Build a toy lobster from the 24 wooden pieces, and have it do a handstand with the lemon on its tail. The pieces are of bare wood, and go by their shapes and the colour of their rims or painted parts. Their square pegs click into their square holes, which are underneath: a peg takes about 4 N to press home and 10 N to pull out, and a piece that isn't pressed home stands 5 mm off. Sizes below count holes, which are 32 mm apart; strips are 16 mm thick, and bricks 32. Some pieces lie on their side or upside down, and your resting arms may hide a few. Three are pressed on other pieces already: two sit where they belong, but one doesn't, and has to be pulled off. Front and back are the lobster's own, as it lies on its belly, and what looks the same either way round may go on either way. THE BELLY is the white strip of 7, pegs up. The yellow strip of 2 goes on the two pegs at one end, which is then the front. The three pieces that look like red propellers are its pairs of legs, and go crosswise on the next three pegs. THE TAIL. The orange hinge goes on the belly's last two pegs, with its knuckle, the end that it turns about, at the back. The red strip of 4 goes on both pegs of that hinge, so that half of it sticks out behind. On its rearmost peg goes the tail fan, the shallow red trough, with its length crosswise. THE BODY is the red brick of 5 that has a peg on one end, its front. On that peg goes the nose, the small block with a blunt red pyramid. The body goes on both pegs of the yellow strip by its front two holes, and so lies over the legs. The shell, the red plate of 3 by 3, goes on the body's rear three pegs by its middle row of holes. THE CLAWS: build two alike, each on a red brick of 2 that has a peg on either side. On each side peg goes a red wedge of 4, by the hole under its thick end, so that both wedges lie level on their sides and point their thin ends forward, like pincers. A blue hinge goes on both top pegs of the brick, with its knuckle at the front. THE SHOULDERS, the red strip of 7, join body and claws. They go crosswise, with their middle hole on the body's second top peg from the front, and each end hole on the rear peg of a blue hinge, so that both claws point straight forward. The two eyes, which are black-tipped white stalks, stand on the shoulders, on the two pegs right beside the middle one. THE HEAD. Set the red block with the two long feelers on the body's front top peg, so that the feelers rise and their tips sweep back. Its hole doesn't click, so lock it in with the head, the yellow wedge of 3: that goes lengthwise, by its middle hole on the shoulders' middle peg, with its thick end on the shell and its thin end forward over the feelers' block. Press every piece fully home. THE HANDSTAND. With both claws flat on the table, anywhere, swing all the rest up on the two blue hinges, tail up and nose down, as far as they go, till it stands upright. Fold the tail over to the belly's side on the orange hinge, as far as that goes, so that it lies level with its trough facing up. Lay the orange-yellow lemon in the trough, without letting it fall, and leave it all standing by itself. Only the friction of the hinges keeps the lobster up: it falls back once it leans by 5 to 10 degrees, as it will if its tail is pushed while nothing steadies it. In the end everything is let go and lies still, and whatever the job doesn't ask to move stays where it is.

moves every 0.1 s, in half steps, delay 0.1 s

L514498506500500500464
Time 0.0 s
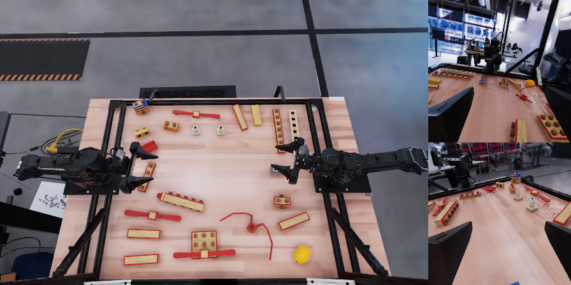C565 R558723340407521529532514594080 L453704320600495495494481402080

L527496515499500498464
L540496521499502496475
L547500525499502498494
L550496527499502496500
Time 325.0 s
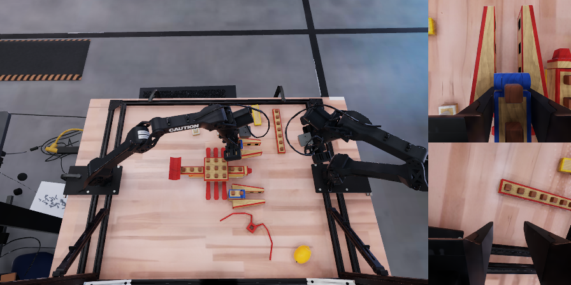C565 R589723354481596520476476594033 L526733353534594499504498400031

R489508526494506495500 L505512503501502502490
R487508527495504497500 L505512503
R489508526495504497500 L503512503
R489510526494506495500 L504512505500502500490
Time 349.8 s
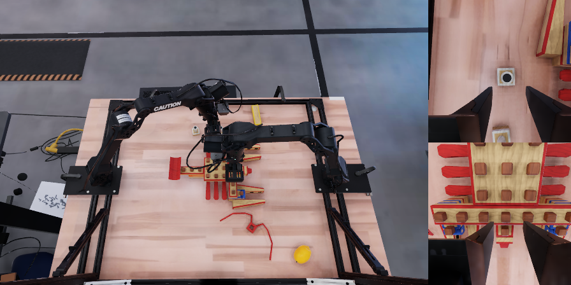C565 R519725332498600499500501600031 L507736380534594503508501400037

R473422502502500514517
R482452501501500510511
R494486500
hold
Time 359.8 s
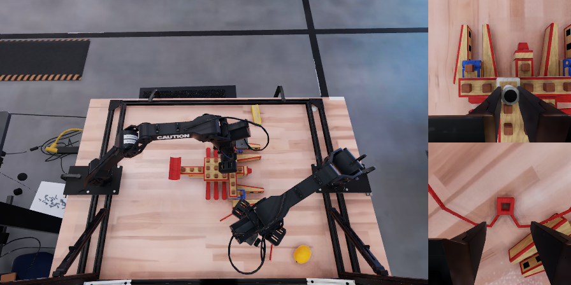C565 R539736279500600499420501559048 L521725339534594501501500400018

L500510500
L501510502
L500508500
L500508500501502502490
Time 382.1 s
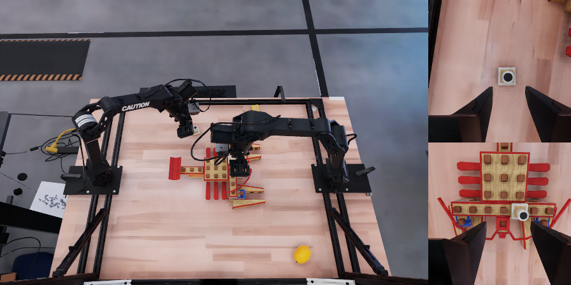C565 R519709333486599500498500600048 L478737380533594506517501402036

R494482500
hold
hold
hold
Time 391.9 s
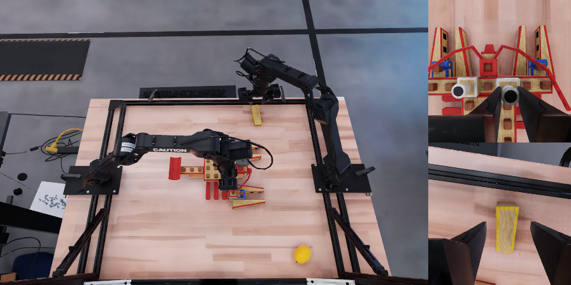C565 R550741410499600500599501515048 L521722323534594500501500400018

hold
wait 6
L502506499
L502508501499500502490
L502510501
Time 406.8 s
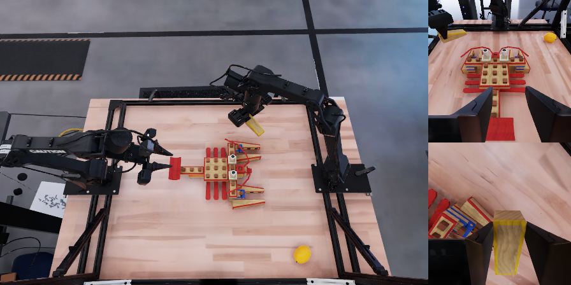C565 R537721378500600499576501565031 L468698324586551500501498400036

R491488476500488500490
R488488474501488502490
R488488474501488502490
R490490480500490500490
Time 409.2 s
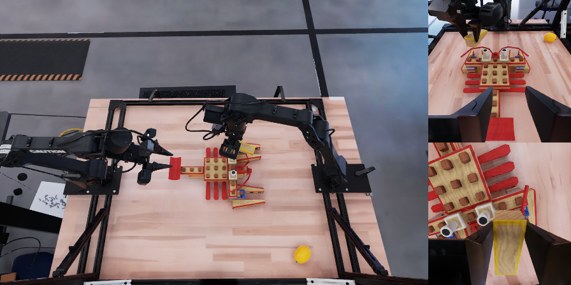C565 R521716349500600499531501595031 L468698324586551500501498400036

R484500474500486500490
R484500476500486500490
R484500476500486500490
R484500476500486500490
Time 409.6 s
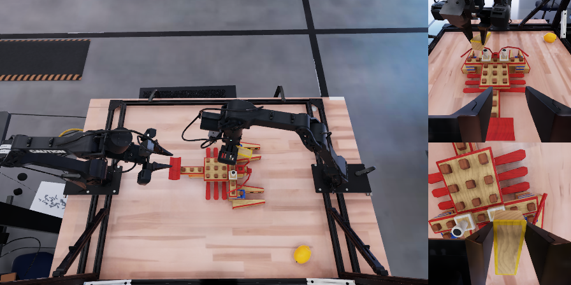C565 R518716344499600499521501598031 L468698324586551500501498400036

R484500476500486500490
R484502476500486500490
R484504476502486499490
R484504476502488499490
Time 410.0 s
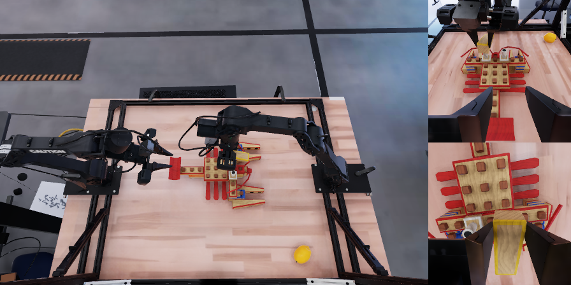C565 R515717339498600500512501599031 L468698324586551500501498400036

R485502477500488500490
R488500483500490500490
R492506486499492498490
R496512487501492496490
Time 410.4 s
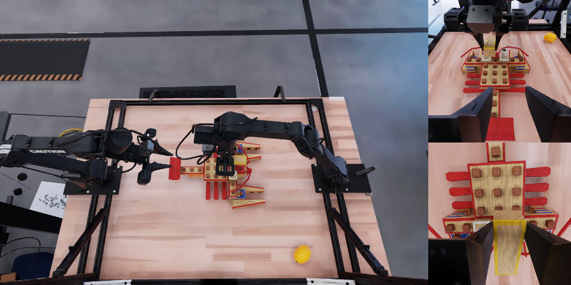C565 R512718335497600500504500600031 L468698324586551500501498400036

R497514489501492496490
R498508494
R499508496
R499512498
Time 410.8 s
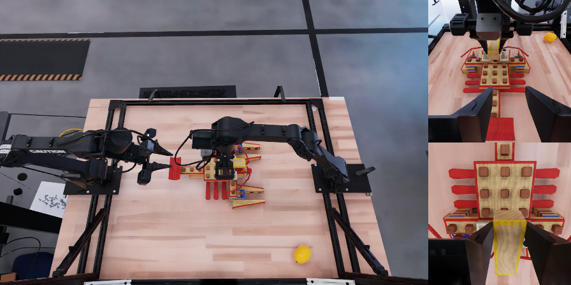C565 R512720332499600499500501600031 L468698324586551500501498400036

R502512499
R499510498
R499510498
R500508500
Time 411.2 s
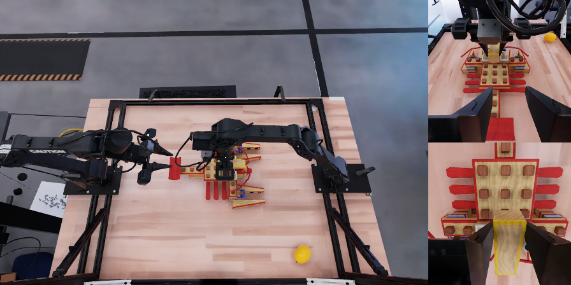C565 R512723332499600499500501600031 L468698324586551500501498400036

R500508500500498500490
R499508498
R500508500
R500508500
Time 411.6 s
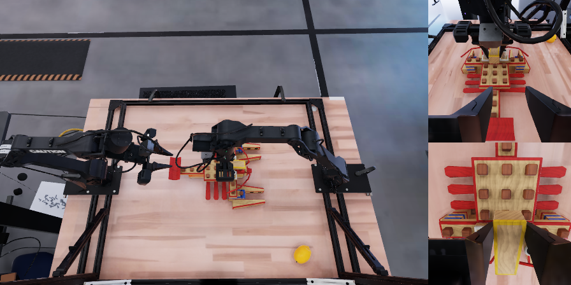C565 R512725332500600499499501600031 L468698324586551500501498400036

R499508498
R499508498
R502510499
R502510499499500498490
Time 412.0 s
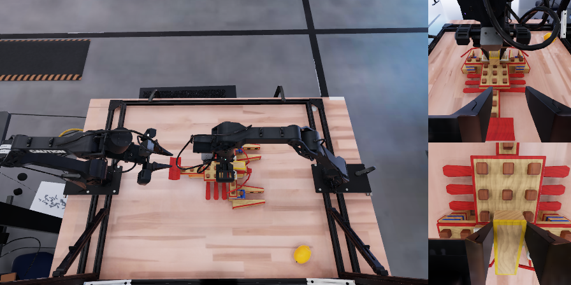C565 R512726332500600499499501600031 L468698324586551500501498400036

R500504500
hold
hold
hold
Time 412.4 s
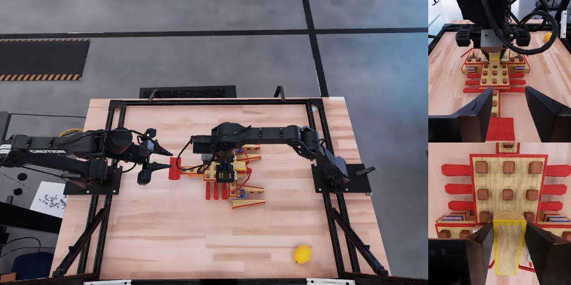C565 R512727332500600499499501600031 L468698324586551500501498400036

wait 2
R501502502
R500506500
R500510500
R500510500
R500508500
R500506500
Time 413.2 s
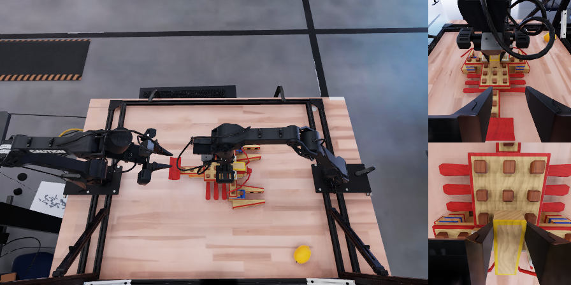C565 R512729332500600499499501600031 L468698324586551500501498400036

R500506500
R500508500
R500510500
R500510500
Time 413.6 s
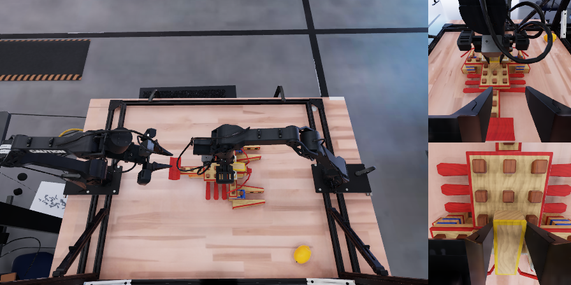C565 R512731332500600499499501600031 L468698324586551500501498400036

R500508500
R500506500
R502510499501498498490
R502512499
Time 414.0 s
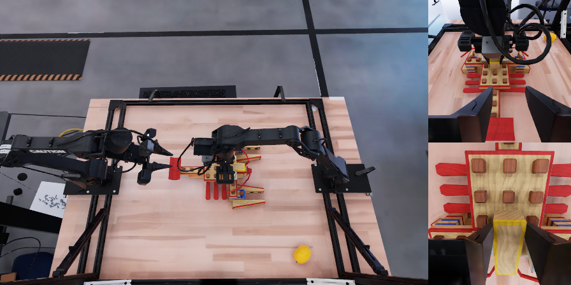C565 R512731332500600499499501600031 L468698324586551500501498400036

R501512502
R502514501
R504516499499500496490
R504516499
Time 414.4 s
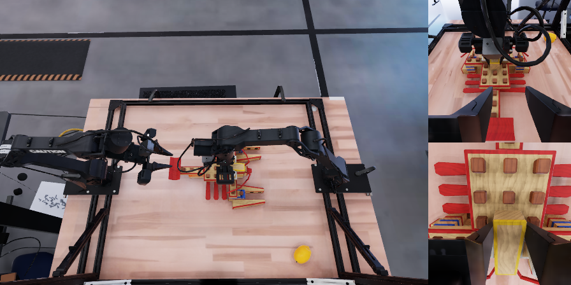C565 R512732332500600500498500600031 L468698324586551500501498400036

R502512501
R504514501500500494490
R504518499500500494490
R504520499
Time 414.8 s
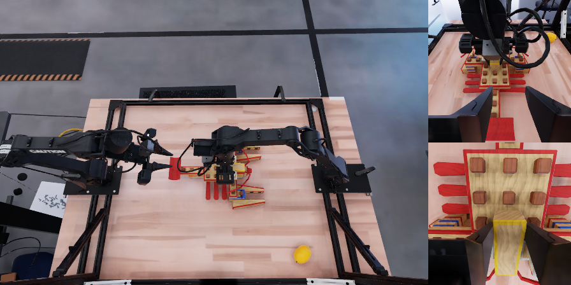C565 R512732332500600499498501600031 L468698324586551500501498400036

R506520500
R500500500500500500490
hold
R500506500
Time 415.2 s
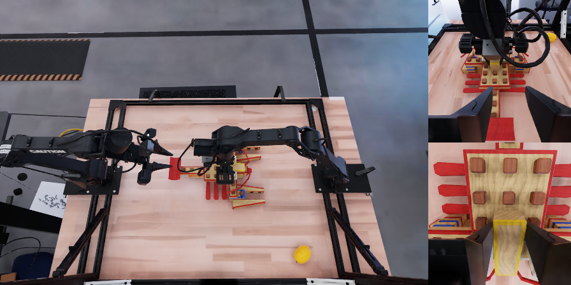C565 R512732332500600499498501600031 L468698324586551500501498400036

R502508499
R502508499
R504504501499500498519
R504496501500500500519
R502498501500500500517
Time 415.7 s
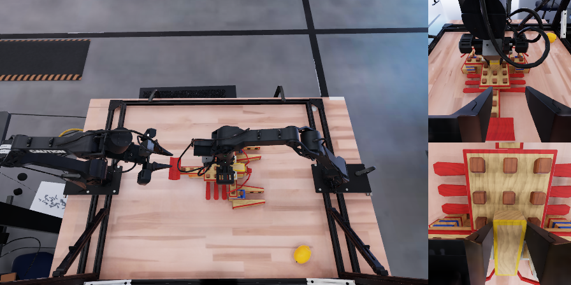C565 R512733332500600499498501600039 L468698324586551500501498400036

hold
hold
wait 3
R498490501 L494498500
R498478499 L487500500
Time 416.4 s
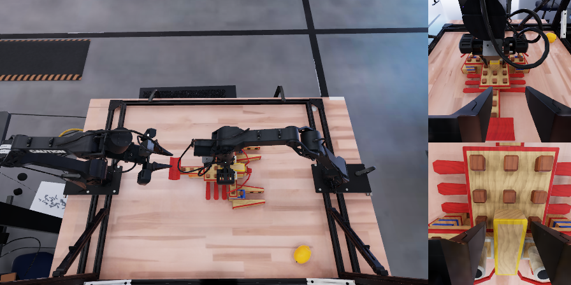C565 R512733332500600499498501600049 L467698324586551500501498400036

R496470499501500504500 L485498498
R496470499 L485498498
R496480501 L487498500
R484486501500500508500 L490498501
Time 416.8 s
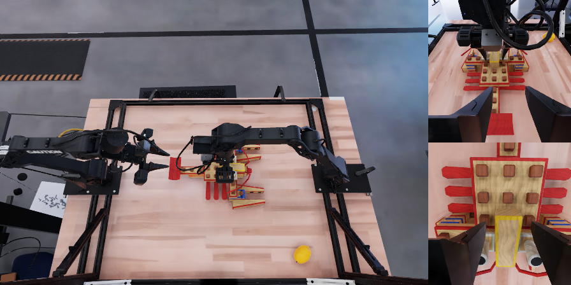C565 R511727332499600500498500600049 L465697324586550499500498400036

R477494501500500513500 L487500500
R468494499499500517500 L485500498
R470494499498502515500 L485498500
R471494500500500515500 L487498500
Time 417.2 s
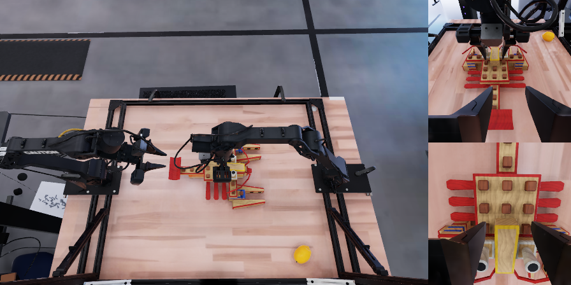C565 R507726332491600500498500600049 L462697324586550500501498400036

R471498500500500515500 L487498500
R468502499500500515500 L485498498
R471506500500500515500 L484498501
R470506499498500515500 L484498501
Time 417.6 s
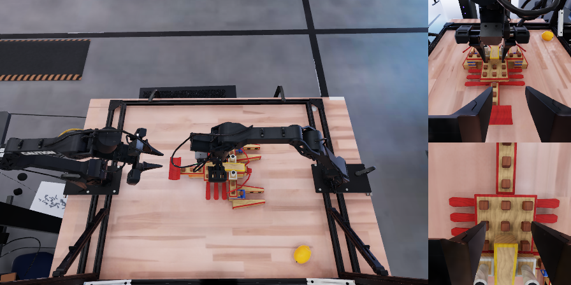C565 R501726332481598500498500600049 L459697324586550500500498400036

R470506499498500515500 L484498501
R477502501499500511500 L489498499
R477502501501500510500 L483498499
R473502500500500513500 L477496499
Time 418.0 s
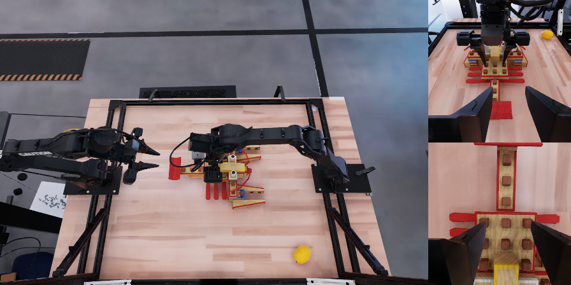C565 R496727332472596500498500600049 L457696324586550500501498400036

R470504499500500515500 L473496500
R475506499500500513500 L475498499
R477504499500500513500 L479496498
R479502500499500511500 L481496500
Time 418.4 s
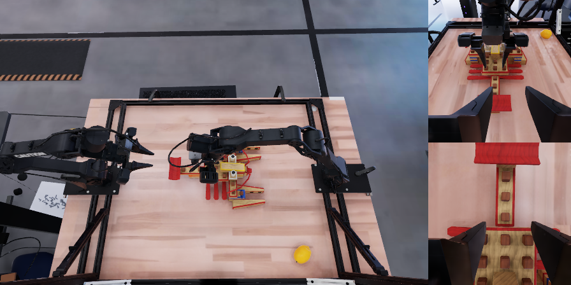C565 R490728332463593500498499600049 L452696324586550500501498400036

R483502499499500509500 L483498499
R485504500500500506500 L490498501
R485508500500500506500 L496498499
R487506500500502506500
